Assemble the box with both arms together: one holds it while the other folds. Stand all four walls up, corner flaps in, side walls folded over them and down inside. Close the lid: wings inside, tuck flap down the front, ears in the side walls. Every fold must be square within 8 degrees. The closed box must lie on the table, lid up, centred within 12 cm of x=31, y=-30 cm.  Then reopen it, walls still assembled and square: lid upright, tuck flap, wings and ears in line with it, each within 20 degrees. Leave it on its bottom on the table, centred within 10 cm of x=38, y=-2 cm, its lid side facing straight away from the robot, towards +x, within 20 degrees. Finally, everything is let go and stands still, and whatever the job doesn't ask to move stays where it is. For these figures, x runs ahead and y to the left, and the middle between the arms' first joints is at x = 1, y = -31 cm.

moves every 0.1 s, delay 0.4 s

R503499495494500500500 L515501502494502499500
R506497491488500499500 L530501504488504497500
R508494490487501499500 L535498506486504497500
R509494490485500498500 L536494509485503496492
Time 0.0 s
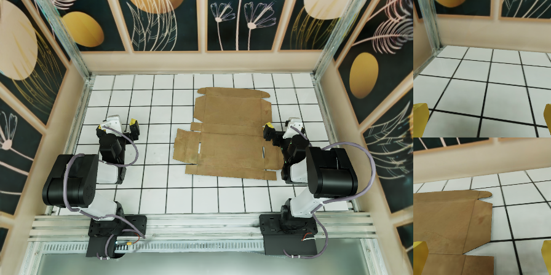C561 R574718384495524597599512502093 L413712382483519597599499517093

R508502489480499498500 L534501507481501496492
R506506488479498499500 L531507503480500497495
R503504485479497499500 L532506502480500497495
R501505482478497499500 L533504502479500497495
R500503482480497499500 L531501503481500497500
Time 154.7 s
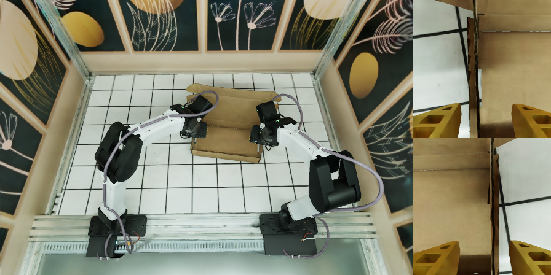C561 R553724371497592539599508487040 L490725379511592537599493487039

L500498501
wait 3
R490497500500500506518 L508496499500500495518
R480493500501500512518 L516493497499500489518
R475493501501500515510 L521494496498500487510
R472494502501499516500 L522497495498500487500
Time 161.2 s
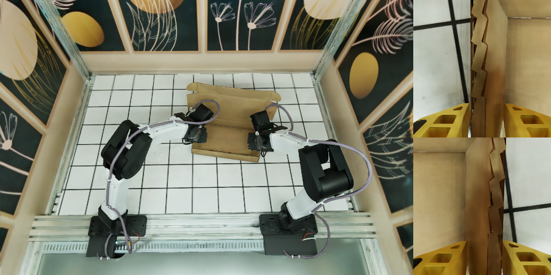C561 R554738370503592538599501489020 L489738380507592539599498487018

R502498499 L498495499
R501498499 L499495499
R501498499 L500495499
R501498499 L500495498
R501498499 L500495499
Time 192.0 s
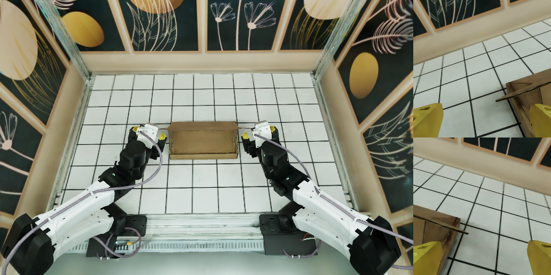C561 R545694365483531594593472526070 L450695364514531594592530476070

R490507499497491496500 L506503495498507502500
R492505500498494497500 L504502496498505500500
R493504501498495498500 L503501497499504500500
R495502500499496498500 L502500498
R497500500 L500498499
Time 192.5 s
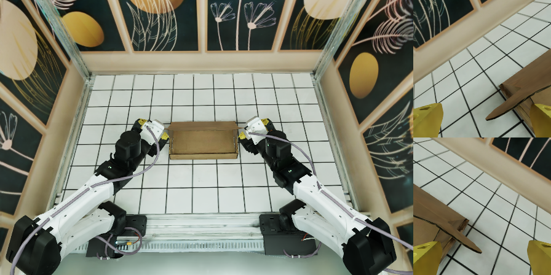C561 R540694366471536589582461542070 L454695365527536590582540459070

L500498499
L499497500
L499497500
L499498500
hold
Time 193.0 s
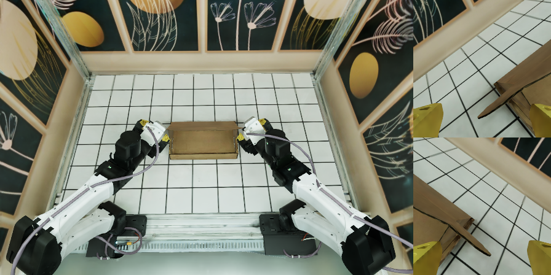C561 R538695366468538587579460547070 L455696364530537588580540456070

hold
hold
hold
R494501500500498499500 L506500500500501502500
R487501499500496497500 L513501499500504504500
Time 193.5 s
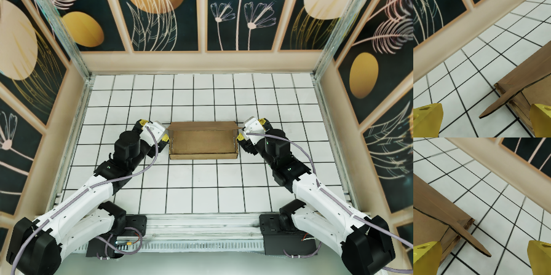C561 R538695366468538587578460547070 L455695364530537588580540456070

R482502497500496497500 L518502498500504503500
R479501495501497498500 L522504498499502503500
R486504492502499498500 L514508494499501503500
R496505492502501498500 L506508493
R503504495503503499500 L499506495
R506506494502503499490 L497509494501498501490
R507509492502503500490 L496513492500498501490
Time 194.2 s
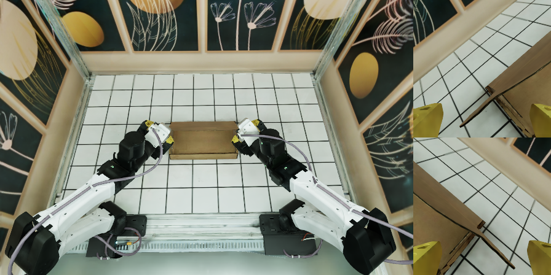C561 R531697364463541583573458554070 L461697362535539585576542450070

R506510491502502500494 L496515492499498501494
R505512491501504501492 L498515492499497499491
R504510492501505503492 L499515492499495498492
R502509493501510507487 L500516492499491494488
R502507494502515511491 L501513494500486490492
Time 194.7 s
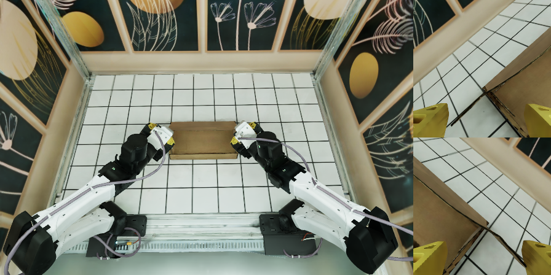C561 R532698362463541584573457553061 L461697361534538586576543451060

R503504497502513510495 L498508498500487491500
R507503500502511507500 L495507501500490493500
R510504503502509505500 L493508502500492496500
R508506501501507503500 L495509501500494498500
R507507500501505502500 L496511500499496499500
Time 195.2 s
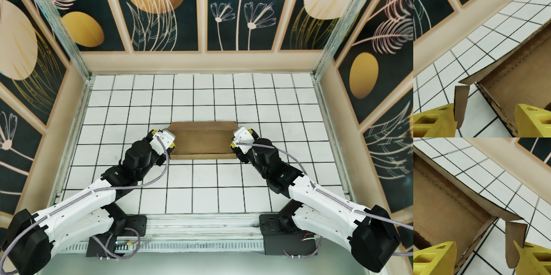C561 R529700359466539586578461549045 L463698358531536588581538456045

R506508500500505501500 L496512499499496499500
R505507500500503501500 L498511499
R503502500 L499506499
hold
hold
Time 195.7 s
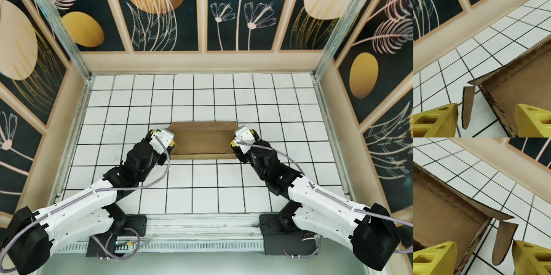C561 R531700360470537588582463544045 L462700358527535589584536460045

hold
hold
hold
hold
hold
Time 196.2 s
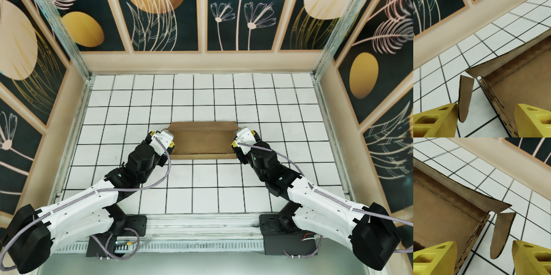C561 R532701360471537588583464543045 L461700358526535590585536461045

R497500499500506505491 L503500500500495496490
R495500500500512510491 L505500500500489490490
R495499502500517515487 L504498502500483486487
R500498506500521517491 L499494506501479482492
R505495507500521516492 L495490508502479483492
R505491507501519515500 L494485509503481483500
R504488508502517514494 L495482509504483484494
R502486508502515513495 L498480509504484485500
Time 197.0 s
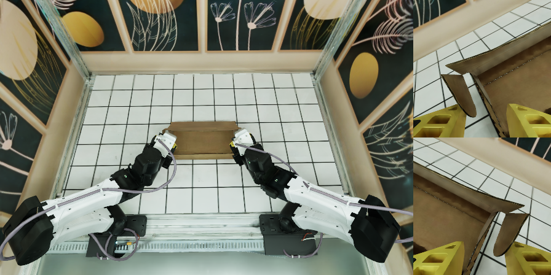C561 R529702359476535591590472534028 L464703357520535591591528469028

R501485508502518516492 L499480509504482483493
R500485507502520518494 L499482509503480481495
R500488506501516513500 L498484507503484485500
R502492504501511507500 L497488505502489491500
R504497503500507502500 L496492503500493497500
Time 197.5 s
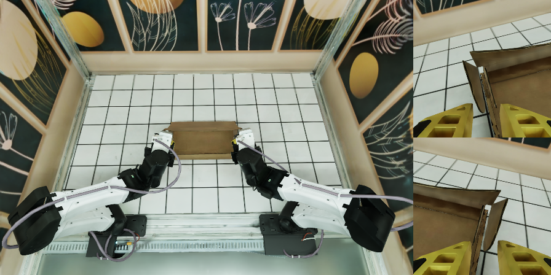C561 R531702360491532594599490513017 L463702359506531595599511490017

R502499502499504499500 L498494503500496499500
R500500501499502498500 L499494503
R499500501499502497500 L500495502
R499499501499501497500 L500496502
L499498501
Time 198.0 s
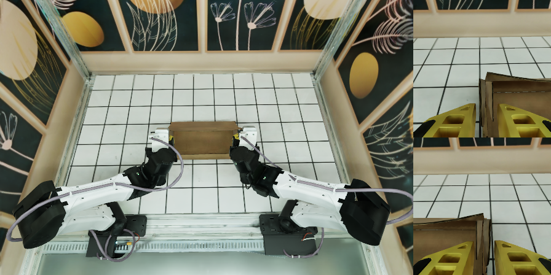C561 R531699361497529596600501503016 L462700360500529596600499501015

hold
hold
hold
hold
hold
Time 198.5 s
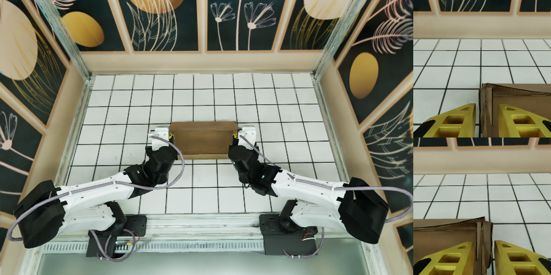C561 R531699361499530595600499502016 L462699360498529596600500502015

hold
R500500501500500500493 L500499501500500500493
R499500502500500500493 L500499502500500500493
R500500502500500500489 L501499502500500500489
R500500501500500501493 L501500501500500500493
hold
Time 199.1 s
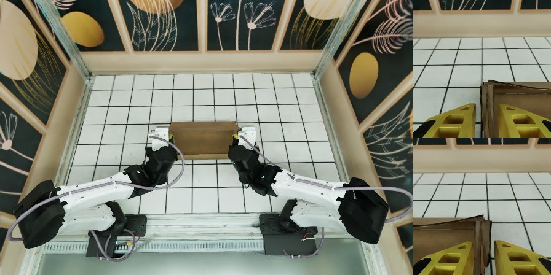C561 R531699361499531595600498502012 L462699360498529596600501502011

L501501500
L501501501
R499501499 L501503499
R499503497 L502504497
R499507492498499500500 L501509492498501501500
R500511489 L500513489497500501500
R500512489497499500500 L500513489497500501500
R500514488497499500500 L500515488496501501500
R501516487496499499500 L500517488496502502500
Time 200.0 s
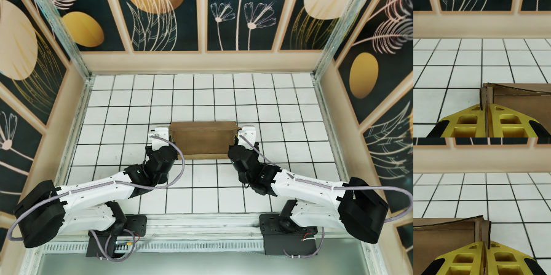C561 R531700361500531595600499501001 L462699360497529596600500503001

R501517487496498499500 L500518487496502502500
R501517487496498499500 L500519487496503503500
R501517489496497498500 L500518488496503503500
R501518488496497498500 L499520488496503503500
R501519488496497498500 L499520488496503503500
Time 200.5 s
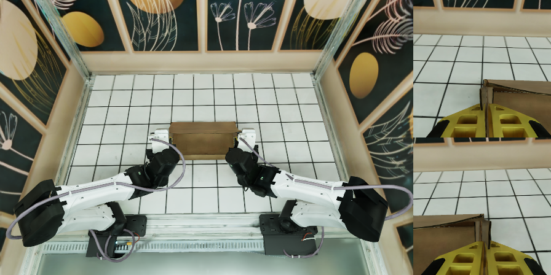C561 R531701359501532595600501499001 L462700358496530595600498505001

R501519488496497497500 L499520488496503502500
R501516490496497497500 L499518490496503503500
R501514492497497498500 L499516492496503503500
R501513493497497498500 L500515493497503503500
R501513493497497497500 L500515493497503503500
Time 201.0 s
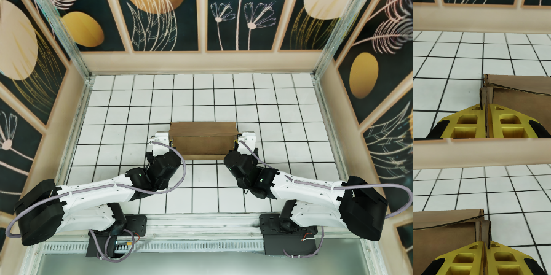C561 R531703357501533594600501498001 L462702356496531595600498505001

R501513493497497497500 L500514493497503503500
R501511495497497498500 L500512494497503502500
R500507497498498498500 L500508496498502502500
R500504498 L500505498
L499503499
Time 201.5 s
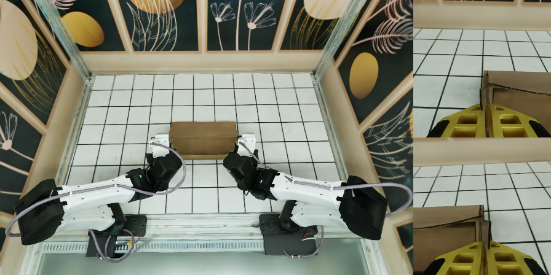C561 R531705356501534594600500499001 L462704355496533594600499504000

L499502499
hold
hold
hold
hold
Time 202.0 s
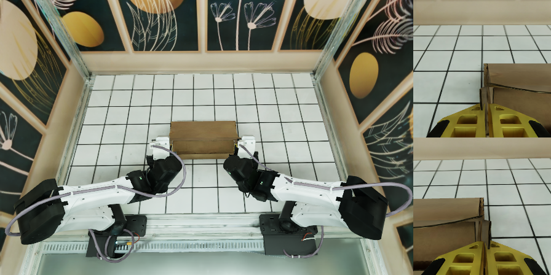C561 R532707355500536593600499501001 L462706354497534594600500503000

R500500500 L499499501
R501500499
R501500499500500500520 L500499501500500500520
R500500500500500501520 L500499501500500500520
R501499501501500501514 L499498502500499500514
R502498502 L498498502
R503498502 L498497502
R502497502 L499497502
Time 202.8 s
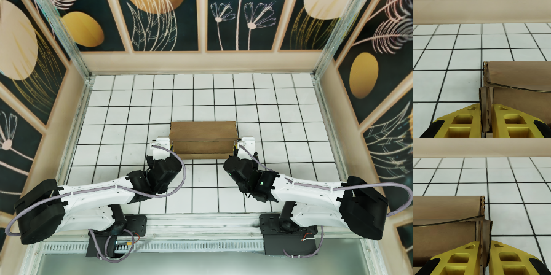C561 R531707354498537593600498502019 L463707354498535594600501501019

R501497502 L500497501
R501497502 L500497501
R500497502 L500497501
R501498501 L500497502
L500497501
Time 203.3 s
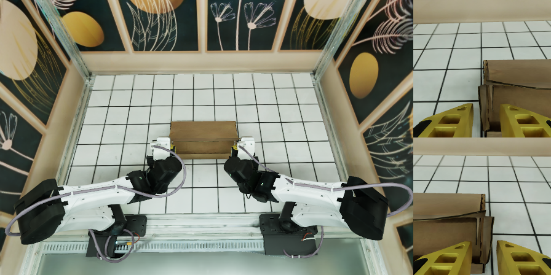C561 R531708354498537593600498503020 L462707353498535594600502501020

L500497501
L500497501
L500497501
L500497501
L501497501
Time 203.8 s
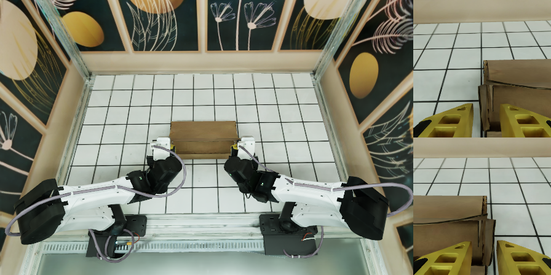C561 R531707354497536593600499503020 L462707353498535594600502501020

L501497501
hold
hold
hold
hold
R500495495500500500517 L500497493500501500516
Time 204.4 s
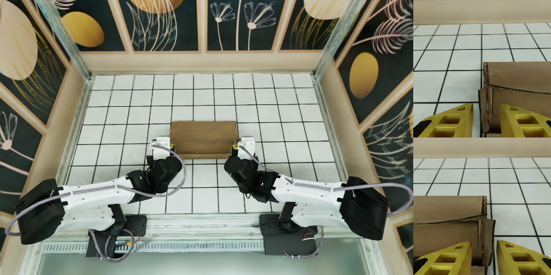C561 R531707354498536593600499503020 L463706354498535594600501502020

R499491489499500500517 L500493487500501500516
R500484482499501499511 L500485481500500499510
R499479478 L500478477
R500472480 L497475478
R504471482 L492477480
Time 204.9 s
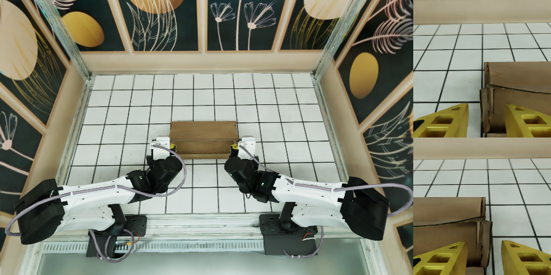C561 R532706353498535594600499502036 L463705352498535594600502501036

R501474498491503497500 L491483488497498503500
R496475511483502496500 L492488495494498504500
R489484524476501496500 L495491500492498504491
R483499528470498496500 L498493502491500503491
R480515527467494495506 L500497502489501503491
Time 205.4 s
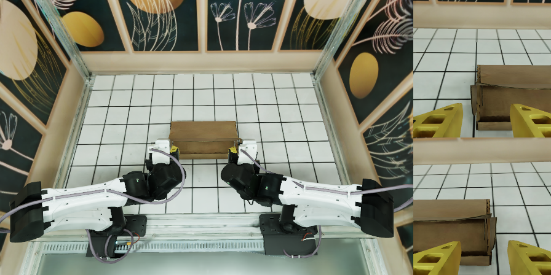C561 R530696346496535593600501503038 L465695346500534594600498501037

R477520525465492496506 L501500502488501503495
R475521524465491497505 L504500501488502503492
R474521523465491498500 L505500500487502503495
R475529518465492499500 L507503498487502503493
R477535514465492499500 L509506497487502503495
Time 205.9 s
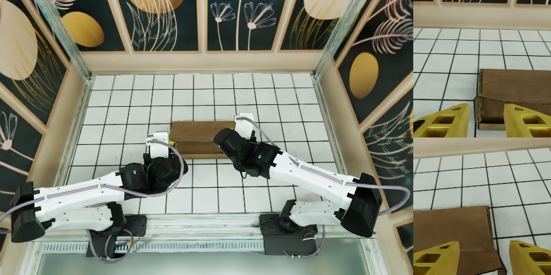C561 R525690363504561579600501495043 L466687347498541591600498503023

R481544504465493499500 L509513494487502503492
R483548498465493499500 L508518491487502502495
R486551492465494500506 L507520490487501502495
R486550490465495501506 L507519489488501501500
R490548483473496501500 L508519489488501501493
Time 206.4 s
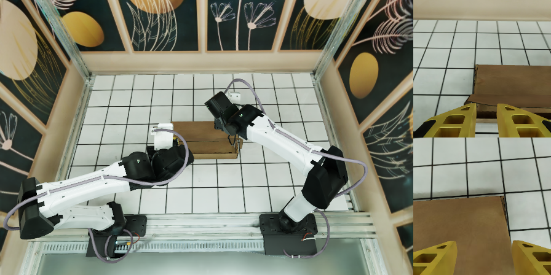C561 R518698375502584554600499497045 L470686348498551586600499503011

R493546476481496501500 L508519488488501500495
R495543473487496501500 L507530492489502500500
R496543474490497501500 L504541496490502501500
R492531482494498503500 L501542498492502501500
R489524488496498504500 L501549500492502501500
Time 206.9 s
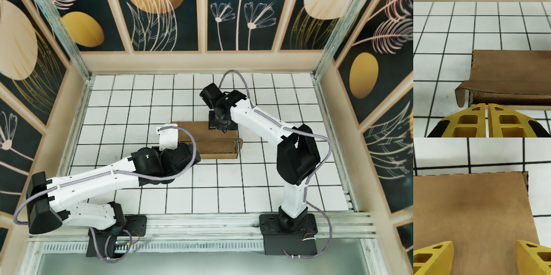C561 R516715374503596529600497499050 L472690346497561579600500504000

R489519493497499505500 L502547503493502500500
R490517494497499505500 L503545503494502500500
R491514493496499504500 L503534501495503500500
R491512492495499503500 L504529501496503500500
R492511492495499503500 L502527501496503500500
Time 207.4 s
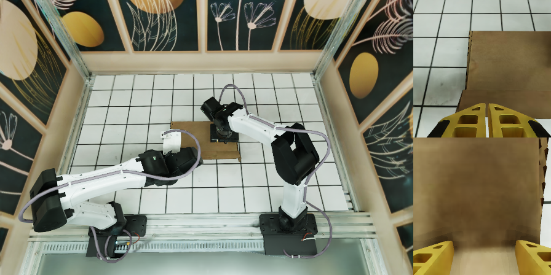C561 R517726370504596526600496501050 L472703346496566575600501504000

R493513491494499502500 L500529501496502501500
R494514490493499502500 L499529499496503501500
R494514489493499502500 L500525499496503501500
R494515489493499501500 L500523498496503501500
R495515488493499501500 L499523499496503502500
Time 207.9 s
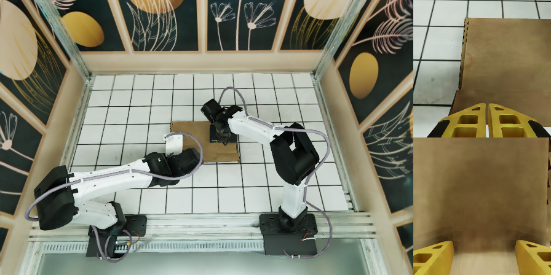C561 R516727371502596528600497501050 L473710347497568573600499504000

R495515489493500501500 L498524498496503502500
R495516489493499501500 L497524498496502502500
R495515489493499501500 L498520497496502502500
R495515488493499501500 L498517497496502502500
R496514488492499501500 L497515496497502502500
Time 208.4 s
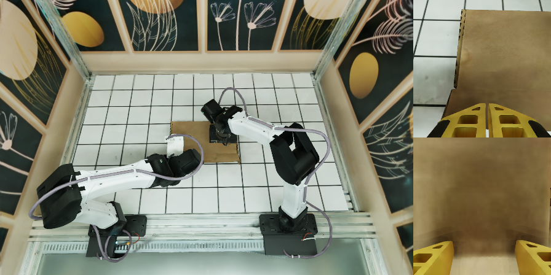C561 R516728371501596528600498501050 L474715348498569573600499504000

R496514488492499500500 L496514496497502502500
R496512489493500500500 L496514496497502502500
R498509491495500500500 L496514496497502502500
R499507493496500499500 L497512497497502502500
R499507494496499499500 L499507498498502501500
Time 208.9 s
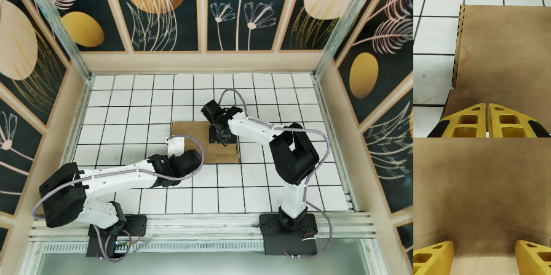C561 R515729371500596527600499501050 L474716348498569572600499504000

R499506494496499499500 L500503499
R499506494496499499500
R499506494496499499500
R499506494497499500500
R499506494497499500500
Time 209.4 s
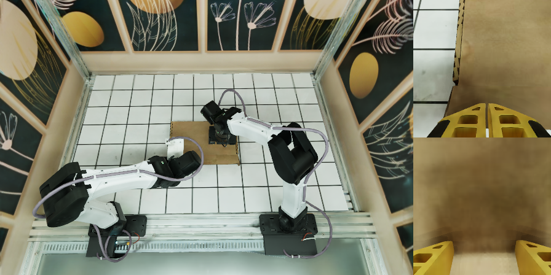C561 R515730370500597526600499501050 L473719347498571570600500502000

R499506494497499500500
R499506494497499500500
R499506494497499500500
R499506494497499500500
R499506494497499500500 L500511498
R499506494496499500500 L500524495
R499506494497499500500 L500528494
R499506494497499500500 L503525494
R499506494497499500500 L507517498502499498500
R499506494497499500500 L508515500502499497500
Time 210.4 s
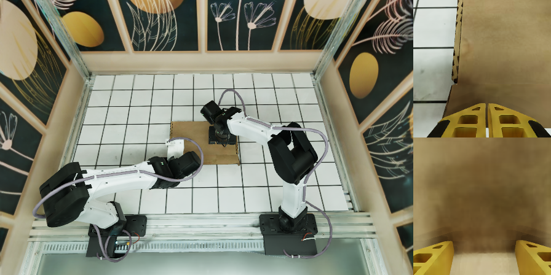C561 R515730370501597526600499501050 L471724346497572570600502502000

R499506494497499500500 L506516503502499497500
R499506494497499500500 L504517505502499498500
R499506494497499500500 L504516509502499498500
R499506494497499499500 L505514511
R499506494497499500500 L504511514
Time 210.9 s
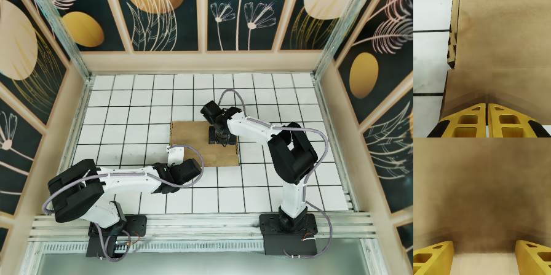C561 R515730370501597526600499500050 L472732345497572569600503501000

R499506494497499500500 L504508514
R499506494497499500500 L505506510
R499506494497499499500 L504505508
R499506494497499500500 L504505507
R499506494497499500500 L503504507
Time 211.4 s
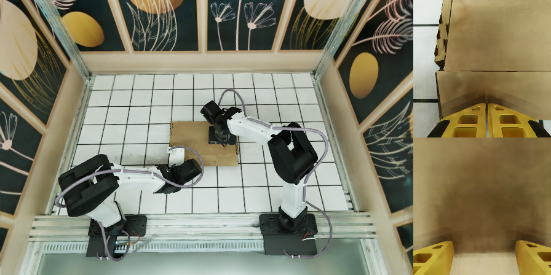C561 R515730370501597526600499500050 L472737349497571570600501503000

R499506494497499499500 L503504507
R499506494497499499500 L503503507
R499506494497499499500 L503503508
R499506494497499499500 L504502508
R499506494497498499500 L505501506
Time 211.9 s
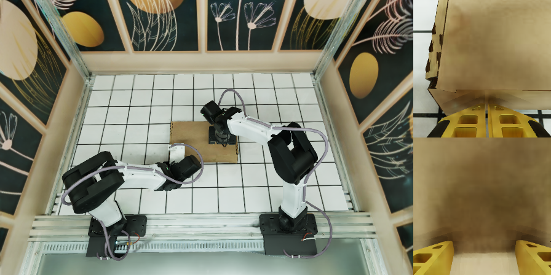C561 R515730370501597526600499500050 L472738352498571570600501503000

R499506494497498499500 L506500504
R499506494497498499500 L506499504
R499506494497498499500 L506499504
R499506494497498499500 L506499503
R499506494497498499500 L506499503
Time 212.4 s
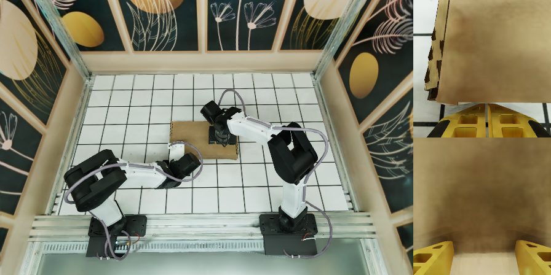C561 R515730370501597526600499500050 L471739353497571570600502502000

R499506494497498499500 L506497503
R499506494497498499500 L505496503
R499506494497498499500 L505496503
R499506494497498499500 L504496503
R499506494497498499500 L503496503
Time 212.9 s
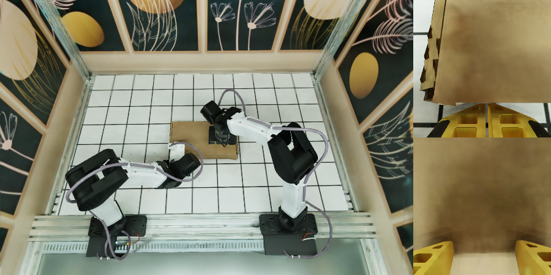C561 R515730370501597526600499500050 L472740353497572569600502502000

R499506494497498499500 L503496503
R499506494497498499500 L503496503
R499506494497498499500 L502497503
R499506494497498499500 L501498502
R500506494497499499500
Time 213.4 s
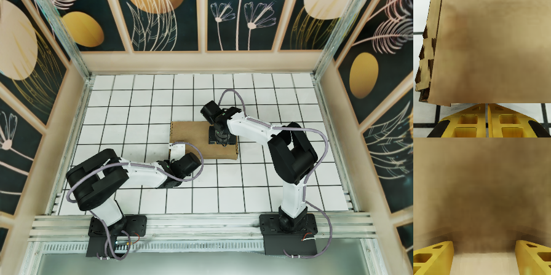C561 R515730370500597526600499500050 L472740353498572569600502502000

R499506494497499499500
R499503495497499499500 L500496493
R499501495497499499500 L500493485
R499498496497499499500 L496492484501505500516
R499496496497499500500 L492493482500510500516
R499490496497499500500 L483497482498513502528
R499485496 L481506479496517504517
R500483497499491500500 L483509479495520504524
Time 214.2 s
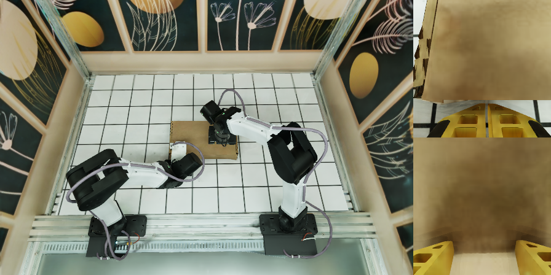C561 R515730370501597526600499500050 L475737353501571571600499500004

R501482500502484501500 L485509480495521504516
R502480504504478501506 L487508479495522503525
R502479503505474503506 L490508479495522503517
R503478504506473504507 L490509478495523503525
R503476504507472505500 L490510477495523503516
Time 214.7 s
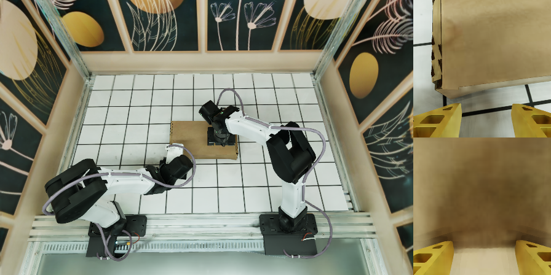C561 R514730368499598521600499509051 L470733349514569571598499481051

R502474508509472505506 L492513483495518503508
R502473509510472506500 L496516490495513502500
R501473511511473506505 L499519496494509502500
R500474512512473507500 L498520498494507502500
R499475513512474507505 L499518499495506501500
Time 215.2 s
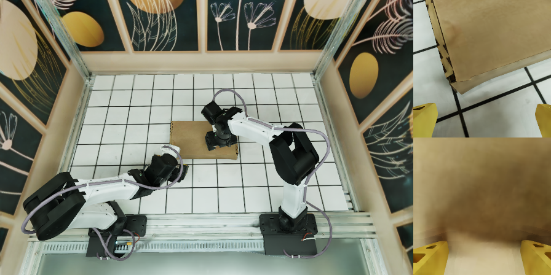C561 R513730365491598516591501541061 L467731347527569567593501462079

R499476514512477507500 L502513500496505500500
R499478515512480507500 L503510500497505499500
R499479515513479508500 L504508497497504498500
R498481515513476508500 L504504496497504498500
R498482515512474509507 L504504494497504498500
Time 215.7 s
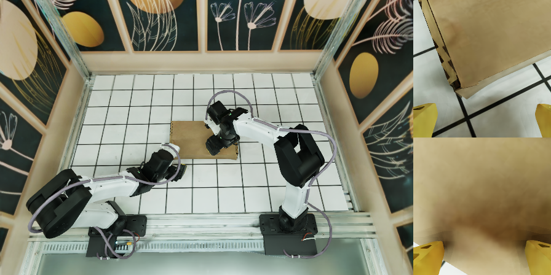C561 R513729363484598512576504565068 L466735350527571565591503460079

R497484515512473509507 L503504494497503498500
R497486514512472508507 L503505493497503498500
R498488513512472508500 L502505493497503498500
R498488513511479507500 L501505494497502499500
R499488513509487505500 L499505494497501500500
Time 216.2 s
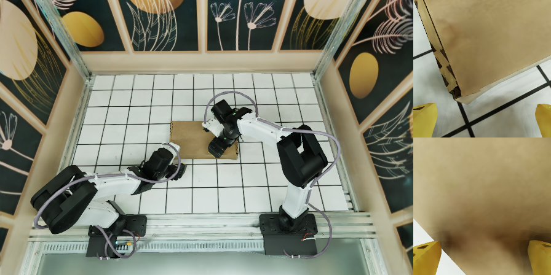C561 R513729363476597509555506583074 L467736351528571565591503458079

R500488513508494504500 L498505495
R501488513508497503500 L497505496
R501488514507499503500 L497505496
R501488514507500503500 L497504496
R501488512506500503500 L496504497
